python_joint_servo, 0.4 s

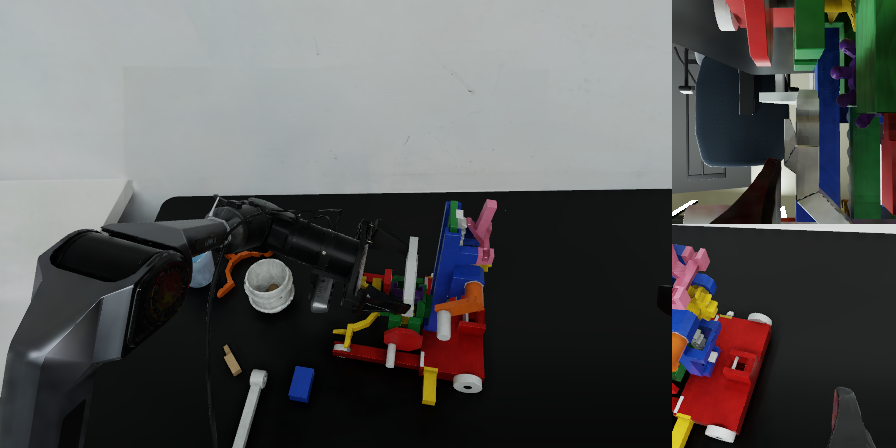R joints 0 38 -36 4 42 -5, 223 -286 302, 76 3 -65, 4 -100 0, 39. L joints -18 138 -92 -78 72 -53, 374 -51 135, -18 -92 -35, 98 -20 1, 92. Camera 20 25 635, 68 3 -73, -1 -100 -4
right.servo_j([0.001, 0.657, -0.627, 0.068, 0.731, -0.088])
right.gripper.move(0.039)
left.servo_j([-0.318, 2.405, -1.612, -1.368, 1.254, -0.924])
left.gripper.move(0.092)

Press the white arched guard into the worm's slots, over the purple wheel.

left.servo_j([-0.317, 2.416, -1.608, -1.372, 1.253, -0.910])
left.gripper.move(0.051)
